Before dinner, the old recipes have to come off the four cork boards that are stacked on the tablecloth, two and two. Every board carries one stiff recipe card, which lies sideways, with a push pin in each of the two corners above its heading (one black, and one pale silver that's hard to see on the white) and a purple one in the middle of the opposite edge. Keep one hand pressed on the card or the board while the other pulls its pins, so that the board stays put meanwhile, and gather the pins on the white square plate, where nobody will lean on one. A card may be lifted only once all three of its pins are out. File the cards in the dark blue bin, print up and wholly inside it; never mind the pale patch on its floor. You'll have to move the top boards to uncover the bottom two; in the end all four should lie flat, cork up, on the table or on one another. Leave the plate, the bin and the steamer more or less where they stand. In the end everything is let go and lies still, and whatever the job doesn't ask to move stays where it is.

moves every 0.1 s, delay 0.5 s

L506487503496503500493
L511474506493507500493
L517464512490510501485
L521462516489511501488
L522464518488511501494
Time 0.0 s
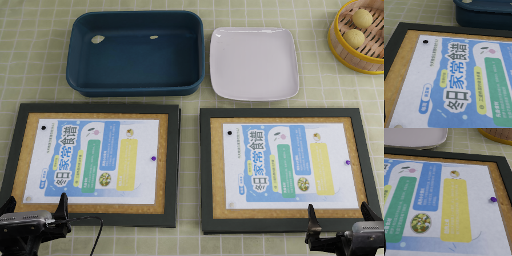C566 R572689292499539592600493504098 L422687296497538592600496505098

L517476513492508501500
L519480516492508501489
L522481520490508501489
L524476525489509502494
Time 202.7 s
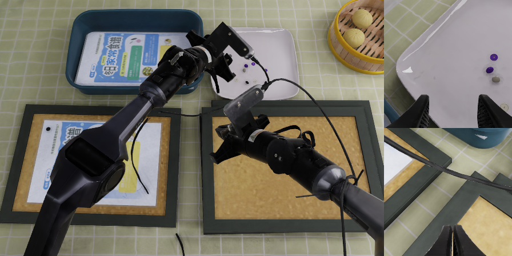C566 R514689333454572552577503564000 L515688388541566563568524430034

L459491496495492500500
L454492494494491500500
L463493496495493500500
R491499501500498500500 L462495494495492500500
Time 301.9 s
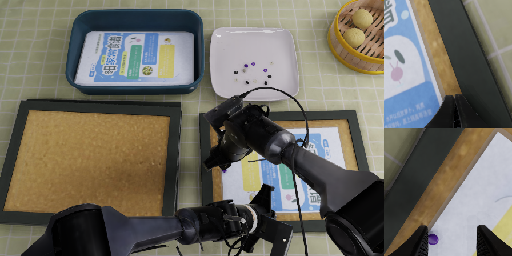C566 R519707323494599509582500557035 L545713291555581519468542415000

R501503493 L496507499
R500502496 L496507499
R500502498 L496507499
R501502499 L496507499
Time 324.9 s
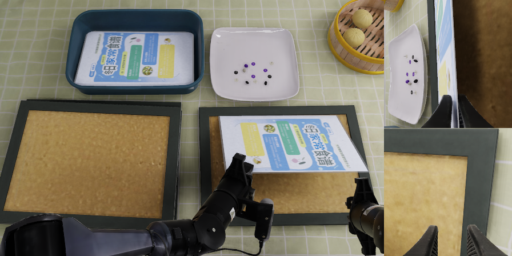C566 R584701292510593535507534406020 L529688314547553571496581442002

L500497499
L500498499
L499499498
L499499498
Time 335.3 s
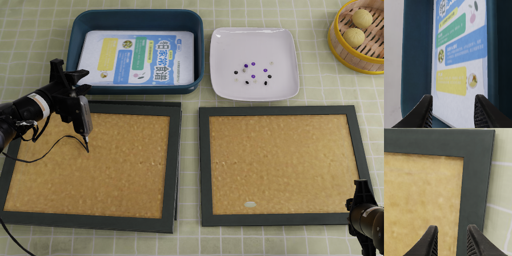C566 R585701292511593535508534406020 L437688366545551573499582443029

L493496512501494500500
L486492524501488499500
L478488536502481498500
L474488541502477497500
L480493531501482497500
L480495529499481496494
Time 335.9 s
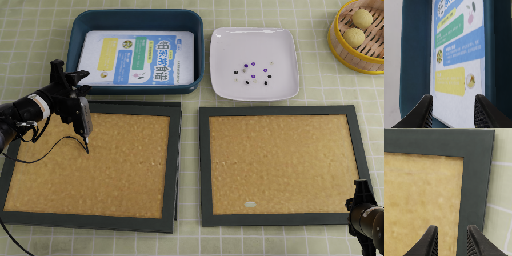C566 R585701292511593535508534406020 L437688366545551573499582443029

L479494531499479495494
L477493533498475493494
L476494532498474491500
L479496527497474490500
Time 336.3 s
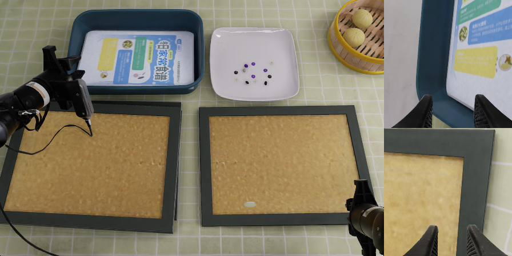C566 R585701292511593535508534406020 L431684376530548582511584447029

L482499524496475489500
L487502519494476488495
L490505515494476487495
L495508511492477486494
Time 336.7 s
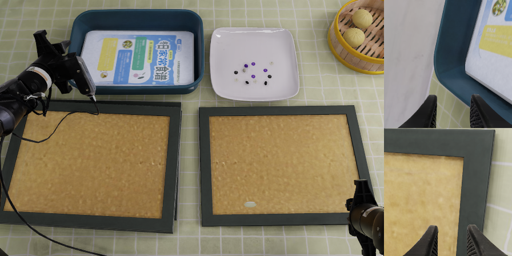C566 R585701292511593535508534406020 L425681386513547587528583451022

L499509509492478485500
L504512505490480485500
L508514502490481484500
L515516499488482483495
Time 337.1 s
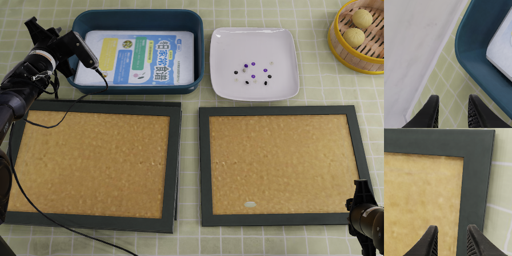C566 R585701292511593535508534406020 L420680393496551586549576457018

L520517497487483482495
L527518493486485481500
L531519491485486481500
L536519488484488481500
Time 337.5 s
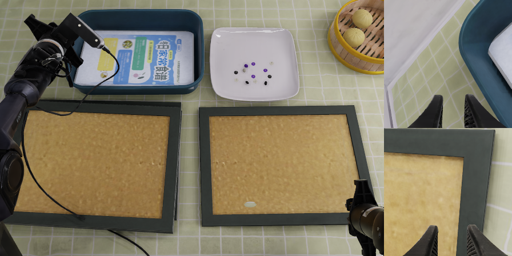C566 R585701292511593535508534406020 L421682395485560579569564465015

L540519486484490481500
L544517483484492482500
L546515482483493482500
L536511486487496487500
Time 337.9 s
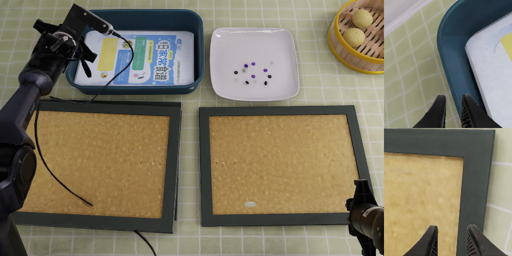C566 R585701292511593535508534406020 L427686394485573567584545471011

L536510484487497487495
L538511483487498487495
L533510486489499489500
L528511488491500491496
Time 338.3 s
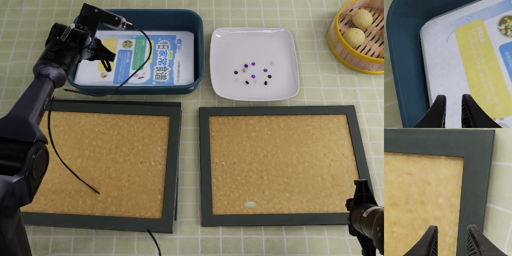C566 R585701292511593535508534406020 L439691389493585552594523474011

L523513489492500493500
L516515493494500496500
L511517495496500497500
L507518498
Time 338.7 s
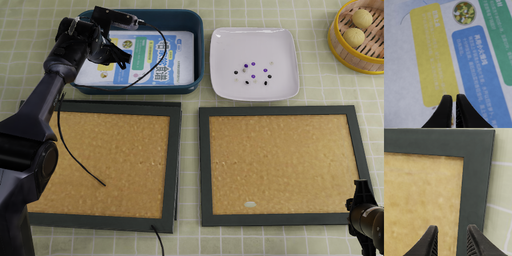C566 R585701292511593535508534406020 L449693384503591541597508476002

L506519499
L505520500
L505520500
L505515500
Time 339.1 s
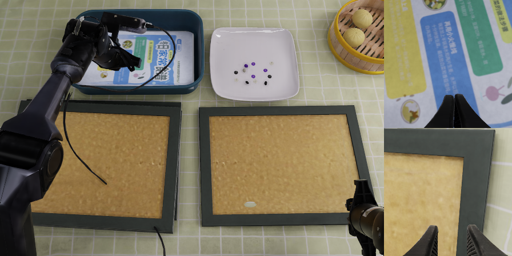C566 R585701292511593535508534406020 L454696381506593536597502476000

L505510500
L505505500
L505504499
L504508500
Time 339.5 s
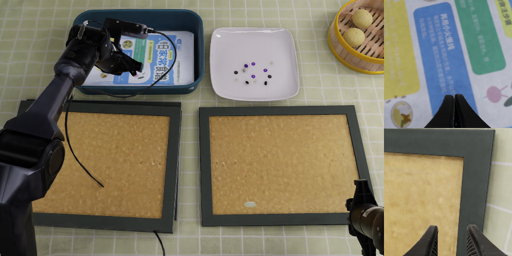C566 R585701292511593535508534406020 L454701381507593535597502476000

L504513500498501500500
L504515500497501500500
L504516500497501500500
L504516501497501500500
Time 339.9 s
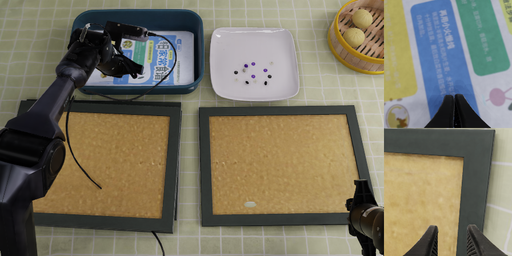C566 R585701292511593535508534406020 L454703381507593535597502476000

L503519499496501500500
L503522498495501500500
L503521498495501501500
L503512499
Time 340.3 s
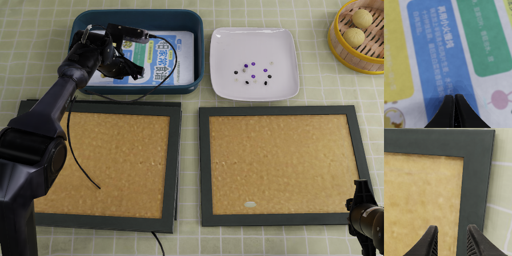C566 R585701292511593535508534406020 L454705381507594534597502476000

L503505500
L502492500
L502483499
L502475498
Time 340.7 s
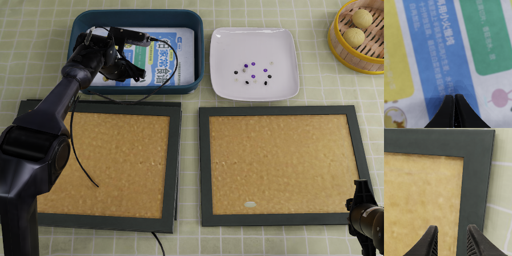C566 R585701292511593535508534406020 L454711381506595531597501476000

L502470498
L502466499
L502464499
L502465498
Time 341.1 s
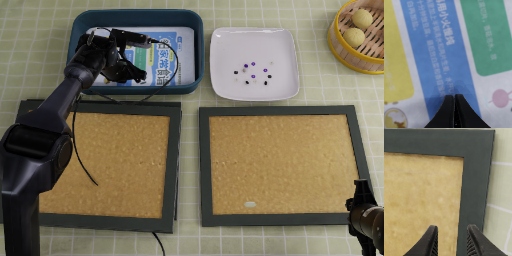C566 R585701292511593535508534406020 L454710382506595530597501476000

L502467498
L502477498
L502486497
L502494497
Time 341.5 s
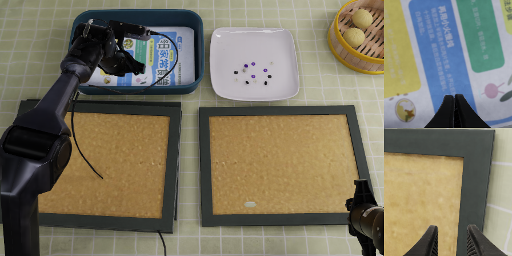C566 R585701292511593535508534406020 L454702382506595530597501476000

L502495498
L503495498
L503495498
L502497498
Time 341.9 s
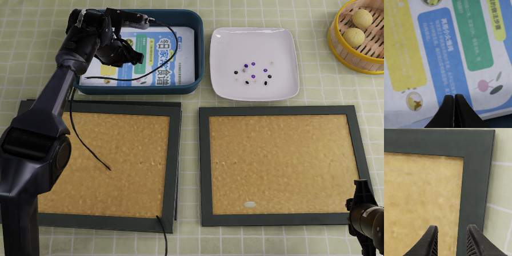C566 R585701292511593535508534406020 L454695382506595530597501477000

L501498499
L500498500
hold
hold
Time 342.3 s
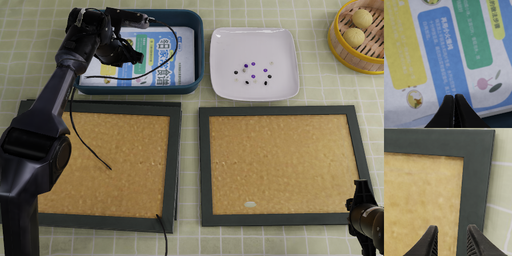C566 R585701292511593535508534406020 L455694382506595529597501476000

hold
R499500500500500500540 L498493490499500500516
R499500500500500500540 L497488480498500500516
R500500500500500500540 L495485468497500500537
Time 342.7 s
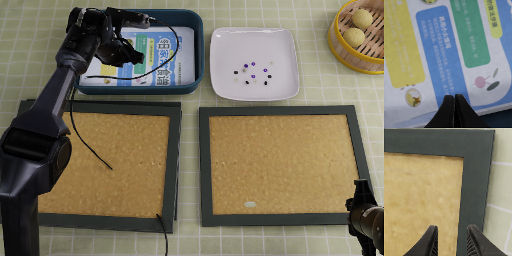C566 R585701292511593535508534406020 L455694382506595529597501476000

R500500499500500500526 L494486462496499500527
R500500499500500500514 L494488463496499500515
L495491466497500500527
L496493468497500500525
L496496471497500500514
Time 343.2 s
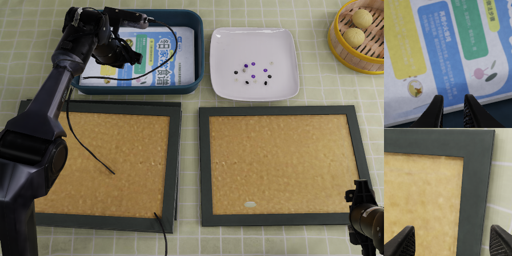C566 R585701292511593535507534406066 L454689377506596529597501476026

L497497477
L498499484
L499501487499499500515
L500502489499499500515
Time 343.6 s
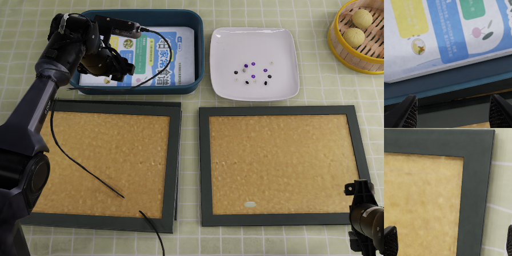C566 R585701292511593535507534406080 L451684365505597525597501476064

L500502490499499500508
L499502491
L498502492
L498503492
